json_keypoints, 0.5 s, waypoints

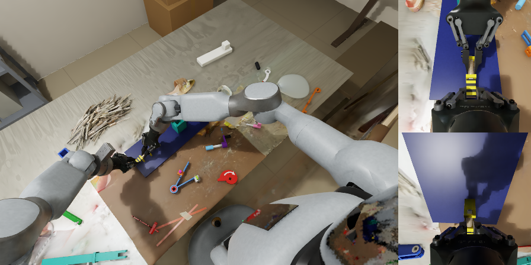R 547 163 53, -7 59 -80, -98 -17 -4, 13. L 540 205 56, 10 -48 -87, -98 -20 0, 19. Camera 138 129 960, 36 -24 -90, -55 -83 0
{"right": {"points": [555.7, 92.3, 149.5, 563.1, 166.1, 53.8, 530.7, 160.4, 52.5]}, "left": {"points": [528.3, 262.7, 160.2, 520.3, 201.1, 55.6, 559.0, 208.8, 55.6]}}

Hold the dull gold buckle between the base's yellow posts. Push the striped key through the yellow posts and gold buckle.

{"right": {"points": [555.7, 92.1, 150.0, 568.5, 166.8, 54.5, 525.3, 159.2, 52.8]}, "left": {"points": [528.2, 260.9, 159.5, 515.4, 197.8, 55.1, 564.8, 207.8, 55.2]}}
